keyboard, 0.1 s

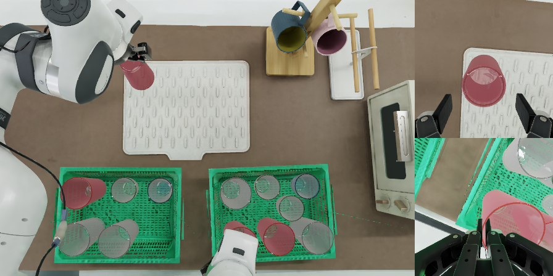R 60 702 -206, 6 100 1, 87 -6 49, 7. L -203 709 285, -1 99 15, 100 0 9, 80. Camera 879, 2 99 11, 100 -2 0

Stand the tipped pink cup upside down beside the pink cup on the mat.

R> r17 w2 j1 x7 L> d1 r13 s5 l3 z7
